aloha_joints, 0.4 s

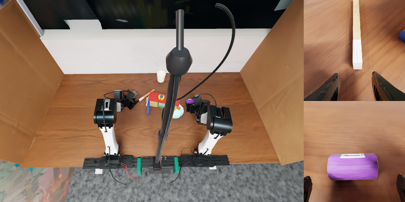R joints -10 103 30 42 -17 -10, 409 -286 47, 85 13 -50, 15 -99 0, 87. L joints -1 116 52 20 40 31, 448 143 41, 56 -64 -53, -75 -66 0, 32. Camera -184 42 995, 55 -2 -84, -2 -100 1
[-0.013, 2.019, 0.916, 0.342, 0.697, 0.535, 0.35, -0.181, 1.806, 0.519, 0.727, -0.300, -0.182, 0.96]

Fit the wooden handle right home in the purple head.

[-0.013, 2.021, 0.915, 0.342, 0.700, 0.535, 0.36, -0.173, 1.843, 0.540, 0.749, -0.298, -0.173, 0.97]
